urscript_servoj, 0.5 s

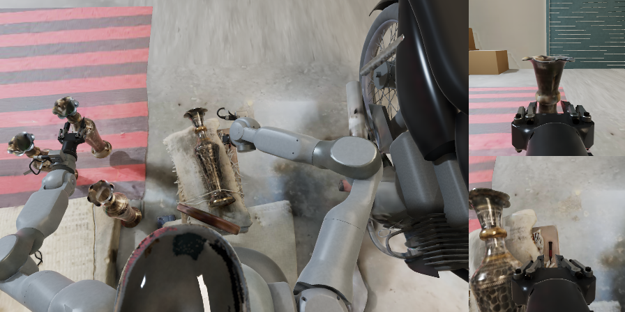R joints -148 -64 92 81 148 -20 41, 604 -63 327, 36 14 -92, 7 -99 -13, 23. L joints 23 -34 35 -52 -79 -22 4, 706 546 351, 98 5 -20, 5 -100 0, 50. Camera 43 -43 1472, 40 -3 -92, -3 -100 1
servoj([-2.5854, -1.1210, 1.6015, 1.4167, 2.5765, -0.3514, 0.7128]) # right
rq_move(195) # right
servoj([0.4000, -0.5905, 0.6039, -0.9064, -1.3750, -0.3762, 0.0711]) # left
rq_move(122) # left

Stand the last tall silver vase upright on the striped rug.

servoj([-2.5891, -1.1201, 1.5974, 1.4168, 2.5755, -0.3581, 0.7129]) # right
rq_move(197) # right
servoj([0.4490, -0.6787, 0.5596, -0.7494, -1.3581, -0.4270, 0.1366]) # left
rq_move(230) # left
